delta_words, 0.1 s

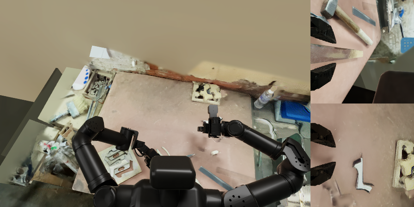R 296 1088 427, 3 94 33, 100 0 -8, 38. L 58 1147 163, 67 42 -62, -68 -1 -74, 50. Camera 1176, -1 87 50, 100 1 0

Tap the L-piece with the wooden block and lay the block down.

R right 0 open 1 L up 19 away 1 tipaway 0 open 1
